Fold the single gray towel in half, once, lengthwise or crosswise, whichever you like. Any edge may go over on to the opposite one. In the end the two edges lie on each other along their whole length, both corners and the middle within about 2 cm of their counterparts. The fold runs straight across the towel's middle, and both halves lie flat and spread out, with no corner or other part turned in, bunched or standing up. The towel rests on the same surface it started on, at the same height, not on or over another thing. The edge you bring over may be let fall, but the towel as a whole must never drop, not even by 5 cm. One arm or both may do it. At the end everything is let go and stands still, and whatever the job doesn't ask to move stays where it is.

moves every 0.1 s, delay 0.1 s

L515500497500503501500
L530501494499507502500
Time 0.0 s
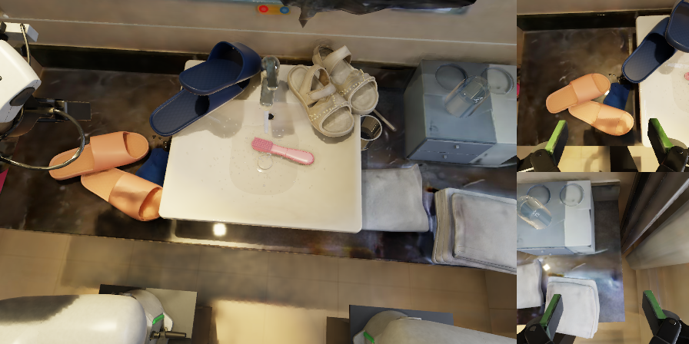C571 R668640309503588548600502491091e581575193 L416637329503588548600500493090e422594179

L544501492499510502500
L539501491499509501500
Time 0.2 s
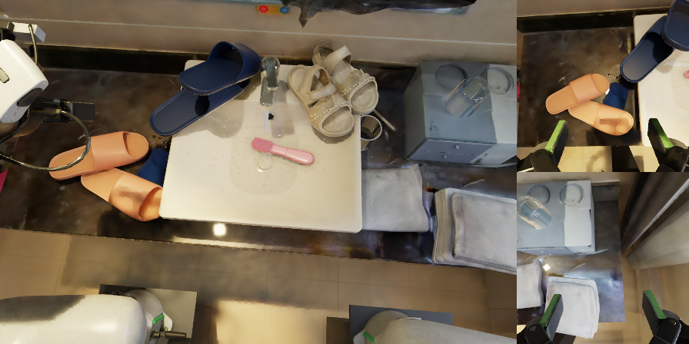C571 R668640309503588548600502491091e581575193 L420638329503588547599502488090e421594179

L541501488499509500494
L543502486499509500494
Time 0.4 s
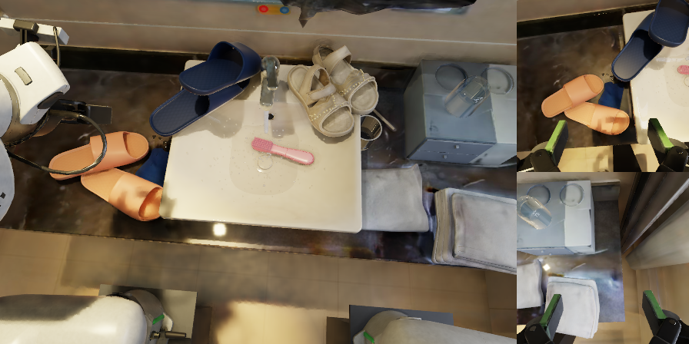C571 R668640309503588548600502491091e581575193 L426638328505588546599504483090e419595179

L549503484499510501494
L540502486500507500500
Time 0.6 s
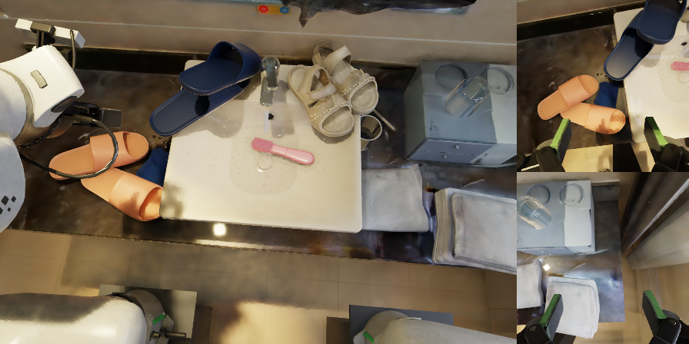C571 R668640309503588548600502491091e581575193 L432638327506589546597505478084e417595178

L541503486499507500500
L542504485499508500500
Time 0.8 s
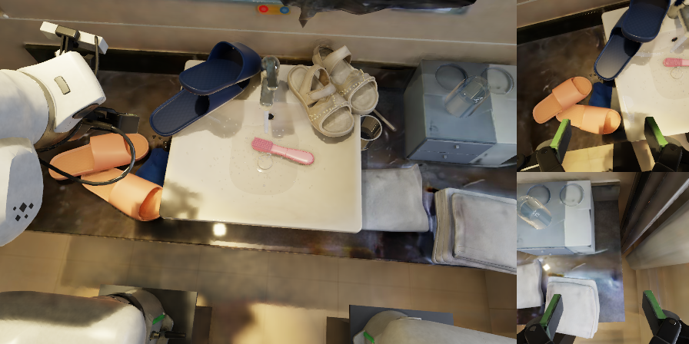C571 R668640309503588548600502491091e581575193 L438638326507589545596506474084e415595178

L548505484499509501500
L538504486499507500500
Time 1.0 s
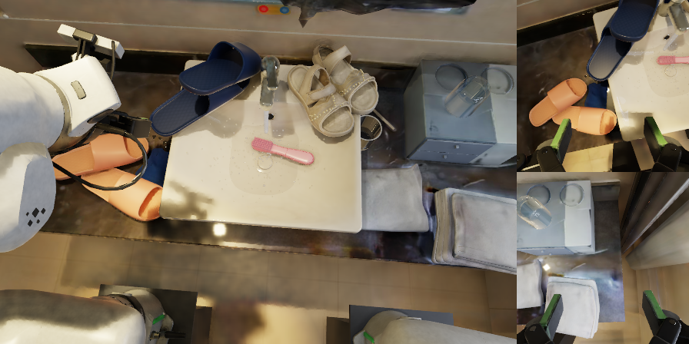C571 R668640309503588548600502491091e581575193 L444639324508589545595507469084e414595178

L539505487499507500494
L541507487498508501494
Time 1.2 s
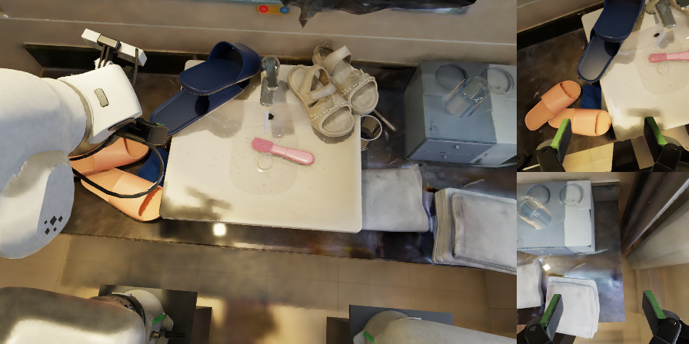C571 R668640309503588548600502491091e581575193 L449640323509589544593508465083e412595179

L547508487498509501495
L539507489498507501500
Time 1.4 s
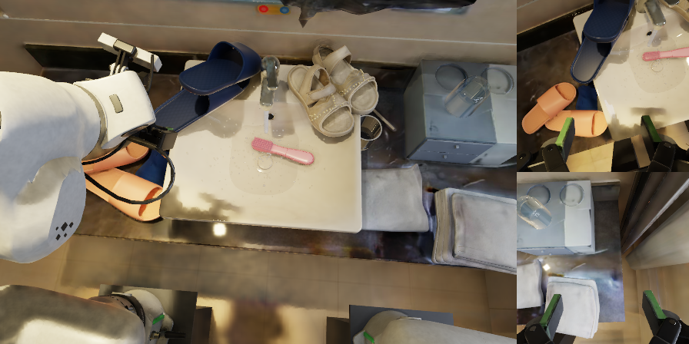C571 R668640309503588548600502491091e581575193 L455641321510589544591509460077e410595179

L541507491498507500500
L543507492499508500500
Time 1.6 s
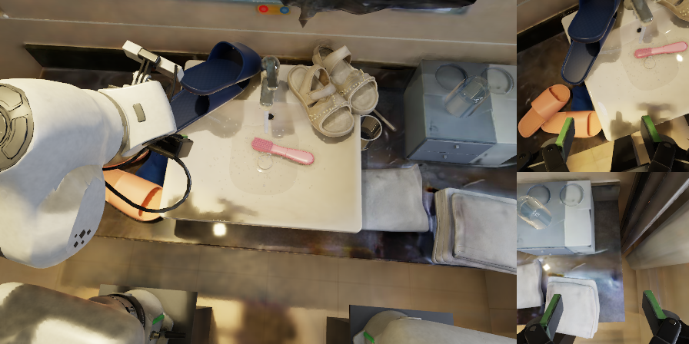C571 R668640309503588548600502491091e581575193 L460642319511590542589510456077e409594180

L550507492499509500500
L542504495499507500500
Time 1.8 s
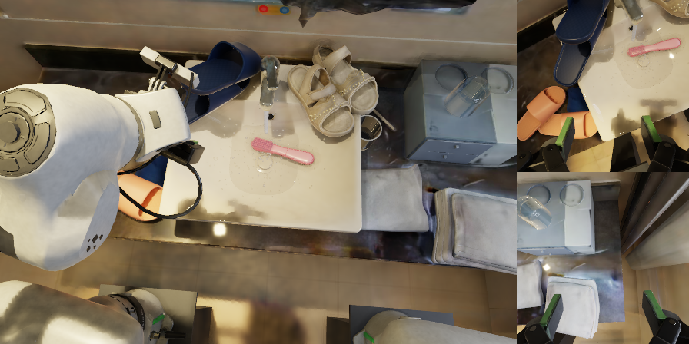C571 R668640309503588548600502491091e581575193 L465644317512590541587511452077e408593182

L544504495499508500494
L546505496499508500494
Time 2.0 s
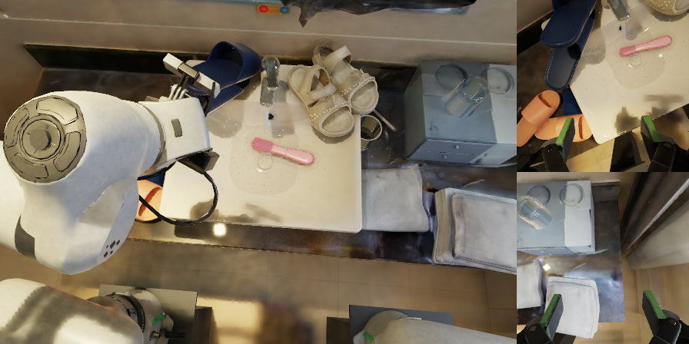C571 R668640309503588548600502491091e581575193 L470645316512591540585511448077e407591184

L552506494499510500494
L543505495499507500500
